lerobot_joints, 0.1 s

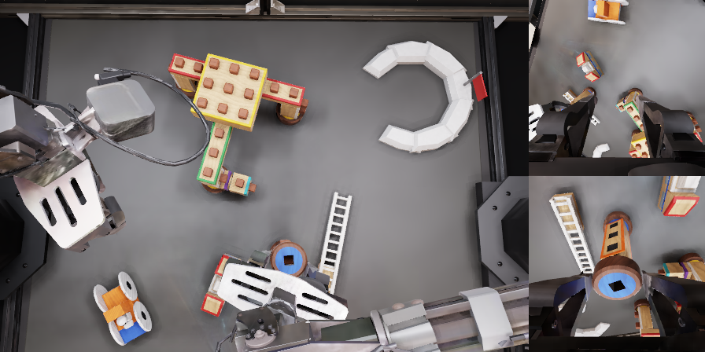R joints 14 27 -16 -13 90 -54, -40 -34 147, 24 -10 -97, 34 94 -1, 51. L joints 17 -16 16 -14 83 -20, 36 180 259, -20 -20 -96, 78 57 -27, 50. Camera 3 0 712, 14 0 -99, 0 -100 0
{"right_j1.pos": 13.8, "right_j2.pos": 26.7, "right_j3.pos": -16.4, "right_j4.pos": -13.5, "right_j5.pos": 89.7, "right_j6.pos": -54.2, "right_grip.pos": 90, "left_j1.pos": 17.3, "left_j2.pos": -16.2, "left_j3.pos": 15.7, "left_j4.pos": -13.7, "left_j5.pos": 83.0, "left_j6.pos": -20.5, "left_grip.pos": 88}

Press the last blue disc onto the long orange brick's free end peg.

{"right_j1.pos": 13.4, "right_j2.pos": 26.3, "right_j3.pos": -16.1, "right_j4.pos": -13.0, "right_j5.pos": 89.1, "right_j6.pos": -53.2, "right_grip.pos": 18, "left_j1.pos": 17.3, "left_j2.pos": -16.2, "left_j3.pos": 15.7, "left_j4.pos": -13.7, "left_j5.pos": 83.0, "left_j6.pos": -20.5, "left_grip.pos": 90}
